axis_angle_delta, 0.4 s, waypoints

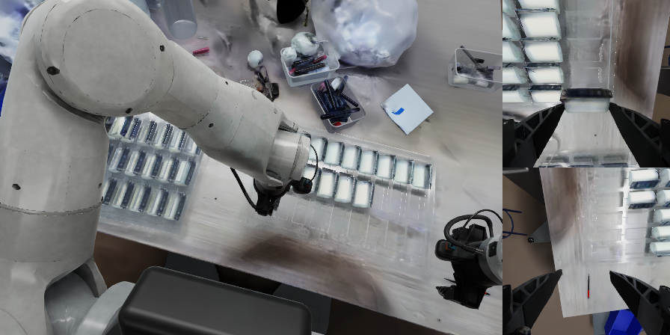R 226 -399 155, 0 0 -100, 99 -11 0, 79. L 315 -5 95, 0 -1 -100, -100 5 0, 68. Camera 89 -17 815, 36 9 -93, 24 -97 0

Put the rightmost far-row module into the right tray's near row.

right position: 0.0 0.0 0.0; rotation: 0.40 -0.79 -0.46 0.8; gripper: 8.0
left position: 0.0 0.1 -1.2; rotation: -0.55 0.68 -0.48 0.1; gripper: 5.6
